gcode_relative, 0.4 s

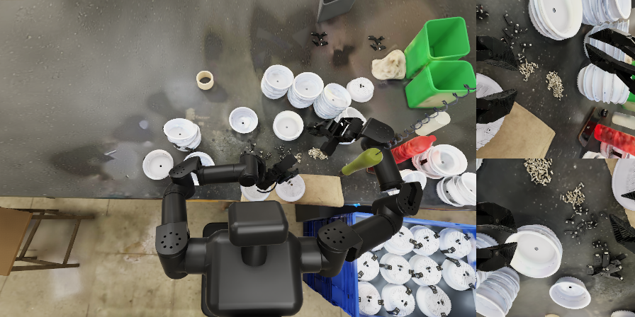R 538 -314 137, 37 41 -83, 45 70 55, 17. L 370 -237 82, 41 -62 -66, -81 -58 4, 33. Camera 58 48 1215, 30 -1 -95, -2 -100 1

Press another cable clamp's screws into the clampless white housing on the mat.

T1 G91 G1 X0.0 Y0.0 Z0.0 A0.0 B0.0 C0.0 S17.6
T2 G91 G1 X59.9 Y18.3 Z-19.4 A-0.6 B-1.7 C-5.6 S33.5
